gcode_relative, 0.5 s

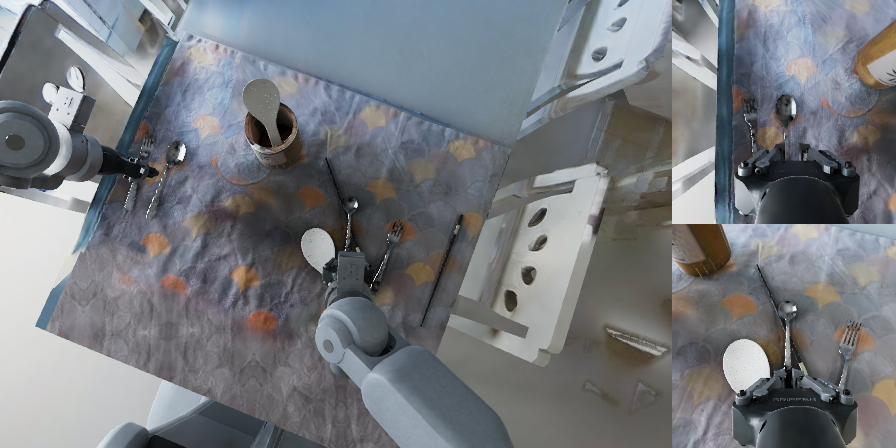R 475 -119 10, 40 14 -90, 31 -95 -1, 11. L 482 291 75, 17 -11 -98, 0 -99 11, 19. Camera 419 -117 893, 12 5 -99, 36 -93 0

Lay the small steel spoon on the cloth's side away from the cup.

T1 G91 G1 X0.0 Y0.2 Z13.7 A0.0 B0.2 C0.0 S0.0
T2 G91 G1 X0.0 Y0.0 Z0.0 A0.0 B0.0 C0.0 S19.6
